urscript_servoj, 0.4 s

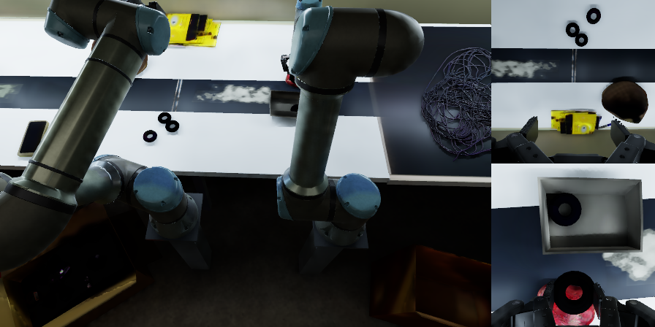R joints 89 -72 109 -127 -91 4, 548 -140 74, 0 0 -100, 8 100 0, 47. L joints 72 -126 112 -104 -81 -15, 380 318 420, 48 1 -88, 1 100 2, 88. Camera -347 -1 976, 49 4 -87, 5 -100 -2
servoj([1.5501, -1.2557, 1.8958, -2.2174, -1.5808, 0.0687]) # right
rq_move(119) # right
servoj([1.2500, -2.1967, 1.9592, -1.8181, -1.4172, -0.2580]) # left
rq_move(0) # left

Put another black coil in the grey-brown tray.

servoj([1.6196, -1.3795, 2.0760, -2.2731, -1.5808, 0.1160]) # right
rq_move(236) # right
